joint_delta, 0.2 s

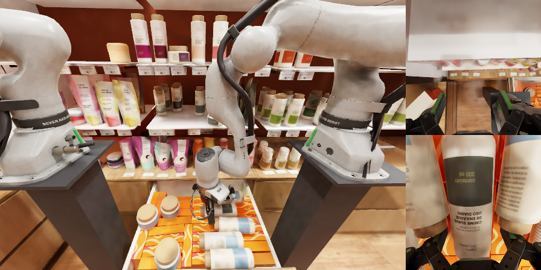R joints 78 80 2 -103 -60 176 -131, -5 -56 213, 0 -9 -100, -100 -4 0, 91. L joints 27 -86 32 -157 15 97 39, 137 683 956, 49 -1 -87, 1 -100 2, 91. Camera -427 -3 851, 89 -3 -46, -2 -100 1

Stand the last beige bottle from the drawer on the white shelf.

R518477480466494517529499 L500500500500500500500501
